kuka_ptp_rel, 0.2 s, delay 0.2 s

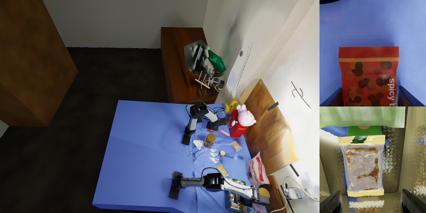R joints 2 133 119 -75 0 -90, 457 -212 75, 2 0 -100, 100 4 2, 61. L joints 25 88 40 -33 -17 -60, 210 384 15, 1 33 -95, 100 -5 -1, 55. Camera -34 -550 1382, -19 59 -78, 95 30 0

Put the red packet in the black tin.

R: PTP_REL {A1 0.48, A2 -4.13, A3 -3.62, A4 -0.45, A5 -0.81, A6 2.71}
R: GRIP(61.4)
L: PTP_REL {A1 0.03, A2 -0.53, A3 0.00, A4 -0.03, A5 0.16, A6 0.01}
L: GRIP(46.9)
